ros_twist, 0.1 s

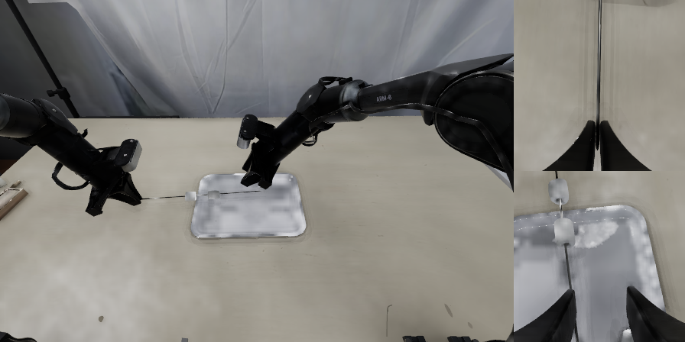R 361 18 82, 4 61 -79, 100 -6 0, 38. L 314 276 52, 2 -34 -94, -100 -8 1, 1. Camera -15 -4 459, 71 0 -70, -1 -100 -1

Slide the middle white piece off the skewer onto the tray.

right_twist: {linear: {x: -0.063, y: 0.112, z: 0.001}, angular: {x: 0.00, y: 0.00, z: 0.31}}
right_gripper: {position: 0.041}
left_twist: {linear: {x: 0.000, y: 0.000, z: 0.000}, angular: {x: 0.00, y: 0.00, z: 0.00}}
left_gripper: {position: 0.000}
